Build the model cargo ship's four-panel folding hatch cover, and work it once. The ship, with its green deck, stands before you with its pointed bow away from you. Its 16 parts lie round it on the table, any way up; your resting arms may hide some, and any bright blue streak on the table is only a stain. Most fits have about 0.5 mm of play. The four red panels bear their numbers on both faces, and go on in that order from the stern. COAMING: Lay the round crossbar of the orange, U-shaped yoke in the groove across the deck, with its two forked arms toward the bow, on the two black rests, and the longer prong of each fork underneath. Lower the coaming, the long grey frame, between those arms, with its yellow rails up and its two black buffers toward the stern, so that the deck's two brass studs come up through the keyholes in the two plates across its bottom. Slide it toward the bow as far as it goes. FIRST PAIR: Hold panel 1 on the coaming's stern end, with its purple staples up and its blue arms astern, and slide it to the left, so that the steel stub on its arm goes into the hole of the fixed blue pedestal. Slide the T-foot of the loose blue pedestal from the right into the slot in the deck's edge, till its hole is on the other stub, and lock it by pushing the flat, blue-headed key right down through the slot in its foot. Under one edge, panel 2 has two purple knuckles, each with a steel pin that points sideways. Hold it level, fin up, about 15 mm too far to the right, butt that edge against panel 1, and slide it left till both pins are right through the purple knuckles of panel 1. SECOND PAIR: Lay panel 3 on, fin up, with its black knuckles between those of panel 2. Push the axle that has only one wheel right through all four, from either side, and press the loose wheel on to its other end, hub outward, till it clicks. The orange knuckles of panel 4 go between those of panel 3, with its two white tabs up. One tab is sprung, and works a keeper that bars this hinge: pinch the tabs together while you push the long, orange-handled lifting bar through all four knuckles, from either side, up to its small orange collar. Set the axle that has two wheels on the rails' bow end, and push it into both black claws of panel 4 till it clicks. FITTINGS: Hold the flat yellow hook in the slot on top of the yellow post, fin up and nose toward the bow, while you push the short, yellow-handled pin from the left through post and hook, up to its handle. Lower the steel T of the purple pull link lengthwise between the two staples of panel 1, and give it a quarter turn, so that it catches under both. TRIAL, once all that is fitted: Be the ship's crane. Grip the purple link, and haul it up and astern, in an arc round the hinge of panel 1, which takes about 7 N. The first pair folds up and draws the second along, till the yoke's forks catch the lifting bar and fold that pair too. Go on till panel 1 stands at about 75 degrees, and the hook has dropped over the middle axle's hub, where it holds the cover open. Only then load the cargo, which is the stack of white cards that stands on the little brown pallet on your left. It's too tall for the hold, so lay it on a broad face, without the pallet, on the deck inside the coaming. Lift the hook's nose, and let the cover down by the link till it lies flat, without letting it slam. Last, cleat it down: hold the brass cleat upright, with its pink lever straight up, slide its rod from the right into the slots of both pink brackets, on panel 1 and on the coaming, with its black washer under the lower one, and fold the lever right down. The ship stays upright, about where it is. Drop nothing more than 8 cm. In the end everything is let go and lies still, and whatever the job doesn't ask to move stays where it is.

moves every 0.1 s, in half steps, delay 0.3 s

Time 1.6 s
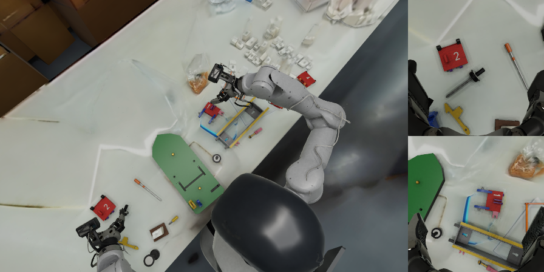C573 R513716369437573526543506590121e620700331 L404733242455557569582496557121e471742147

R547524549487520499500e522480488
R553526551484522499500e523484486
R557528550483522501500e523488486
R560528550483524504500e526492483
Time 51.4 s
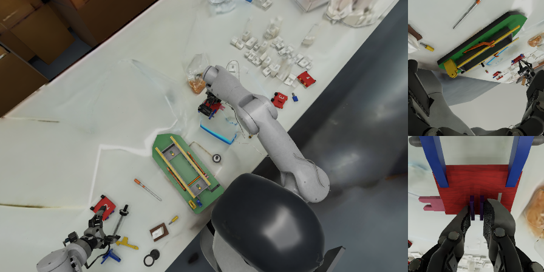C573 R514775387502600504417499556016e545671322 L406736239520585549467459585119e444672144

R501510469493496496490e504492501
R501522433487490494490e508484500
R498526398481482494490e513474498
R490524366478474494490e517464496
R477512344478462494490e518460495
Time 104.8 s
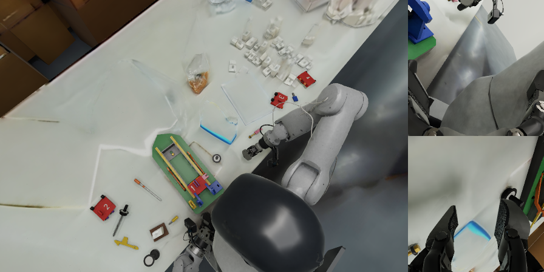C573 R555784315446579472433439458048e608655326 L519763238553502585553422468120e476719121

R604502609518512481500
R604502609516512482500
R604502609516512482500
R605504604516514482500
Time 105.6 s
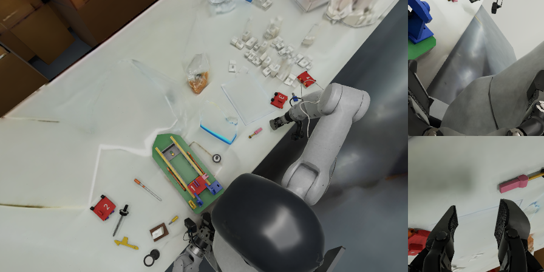C573 R597785360466594501414469459048e607653325 L519763238553502585553422468120e476719121

R602504602516512482500
R602504599515512484500
R584504585512510487500
R571504573511510488500
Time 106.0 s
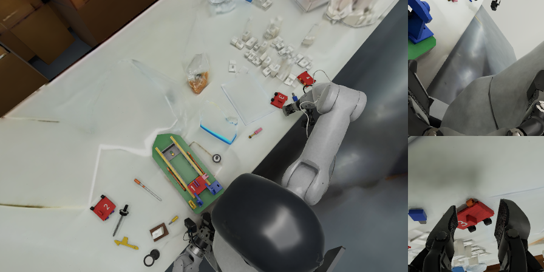C573 R618785381478597514408485464048e609659328 L519763238553502585553422468120e476719121

R547504549510506492500
R533504533507504495500
R515504514
R503502506
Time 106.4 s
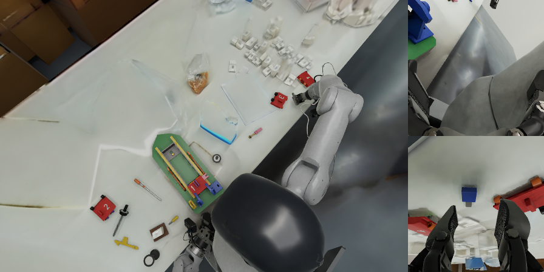C573 R634785398489596524405497470048e614668331 L519763238553502585553422468120e476719121

hold
hold
hold
hold
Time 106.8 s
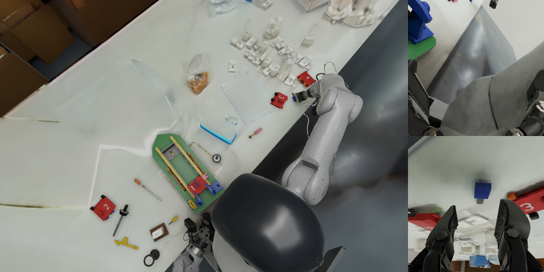C573 R637786401491596526404499471048e615671331 L519763238553502585553422468120e476719121

R494514500493506499500
R489528501487512499500
R486538506489510501500
R489542506492508500500
R495538506
R497532503
R503518500
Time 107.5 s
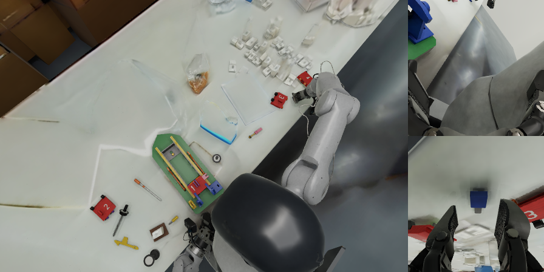C573 R635791401493598519403498477048e616676332 L519763238553502585553422468120e476719121

R501508499
hold
hold
hold
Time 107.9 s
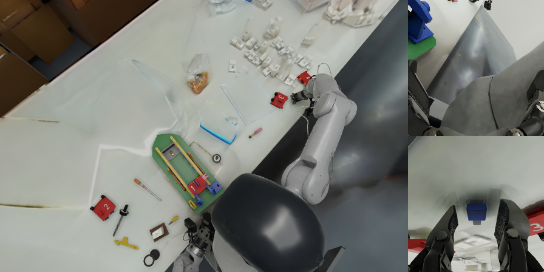C573 R635796402493598518402497479048e618681332 L519763238553502585553422468120e476719121

R501500499500498500460
R501500499500500500460
R500500500500500500464
R500500500500500500477
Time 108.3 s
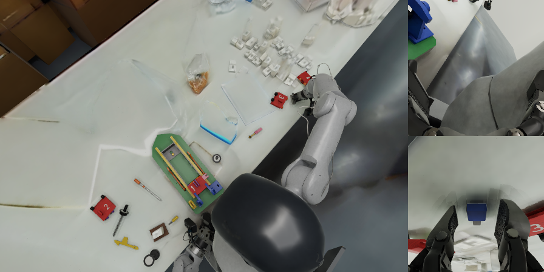C573 R634796402493598518402497479042e618681332 L519763238553502585553422468120e476719121

R500500500500500500477
R500500500500500500477
hold
hold
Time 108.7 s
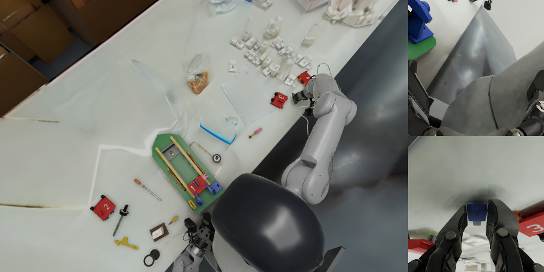C573 R635796402493598518402497478023e617681332 L519763238553502585553422468120e476719121

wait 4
R500484500
R500466500
R485448489496502502490
R474442479492504503490
R445446447483510506490
R422456423475514510490
R408460408471516511490
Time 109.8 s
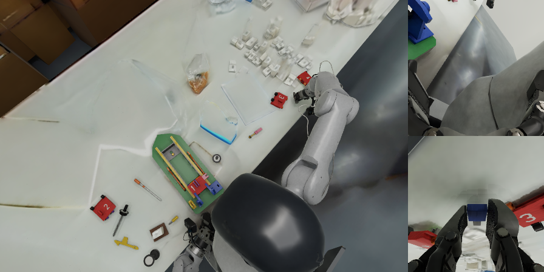C573 R633790400493599515402496480023e615675332 L519763238553502585553422468120e476719121

R410462409469518510490
R408464405469518510490
R407468406469516510490
R405470405468516511490
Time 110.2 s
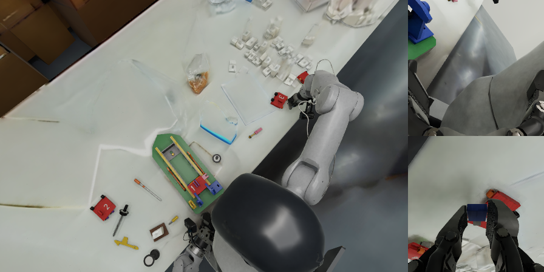C573 R618783383487599498401487494023e610662329 L519763238553502585553422468120e476719121

R405472405469518513490
R407474404471518511490
R405476402469516510490
R404476401468516511490
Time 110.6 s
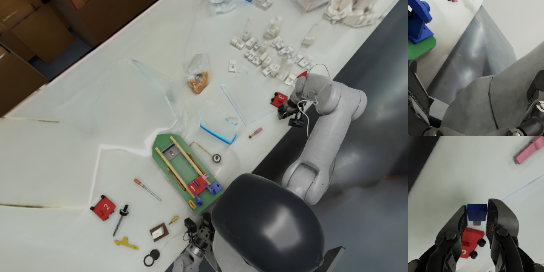C573 R600778363478595477403480511023e606654326 L519763238553502585553422468120e476719121

R405478402468518511490
R408480402468518511490
R406480401468518511490
R405482399468518511490e516506501
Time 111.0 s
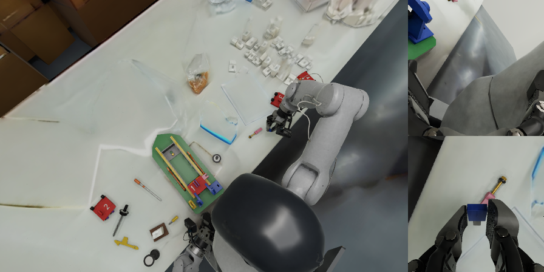C573 R581774342467586461407477530023e604650324 L519763238553502585553422468120e476719121

R405484399468516511490e520516505
R403484398468518514490
R406486398467518513490
R408488394465518511490
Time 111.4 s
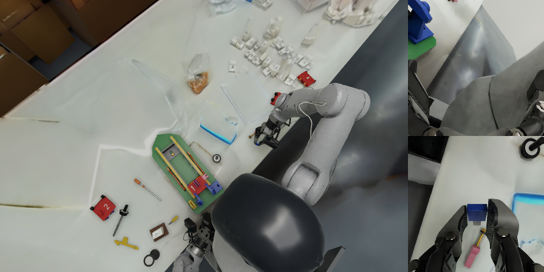C573 R562770322454572448414480547023e605651324 L519763238553502585553422468120e476719121

R406490395467518513490
R408492394467518513490
R408492394464518513490
R411494399464518513490
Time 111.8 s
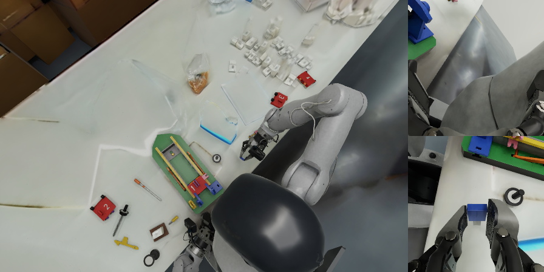C573 R543768302441555441423486563023e609658328 L519763238553502585553422468120e476719121

R415498406467518513490
R440516429476514508490
R462532449482510505490
R486542471490502499490
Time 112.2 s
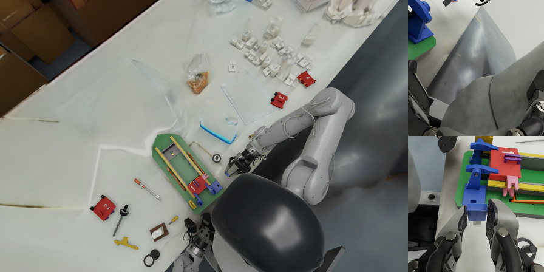C573 R524768281430536439433495574023e612677333 L519763238553502585553422468120e476719121

R502540483496498496490
R501522496
R501508499
hold
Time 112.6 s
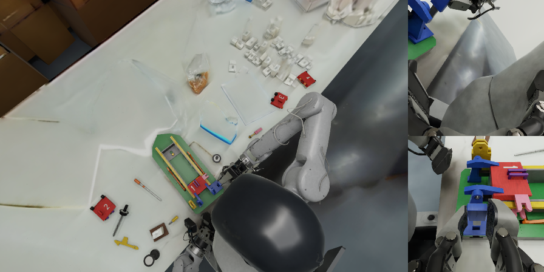C573 R517773273425527440438501578023e607690337 L519763238553502585553422468120e476719121

hold
R499504499
R497510497503502500490
R497512497504502501490
R498508496
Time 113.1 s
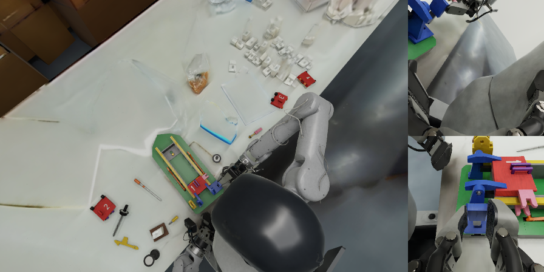C573 R517775273425528440438501578023e605691338 L519763238553502585553422468120e476719121

R500506497
R500506497
R500508500
R500506500
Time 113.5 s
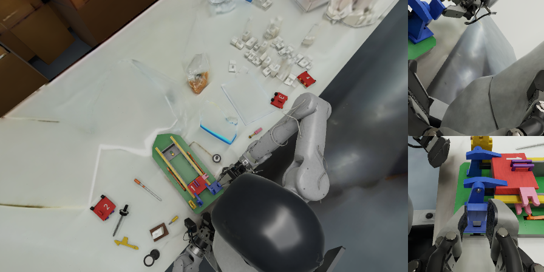C573 R516777272424528441439500579023e603692338 L519763238553502585553422468120e476719121

R500506500
R499508499
R499512499
R499510499
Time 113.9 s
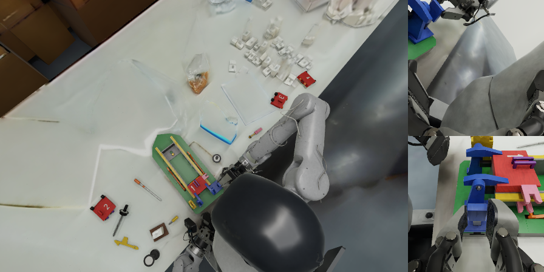C573 R517778272424528441438500579023e602693338 L519763238553502585553422468120e476719121

R499510499
R499510499
R499508499
R499506499
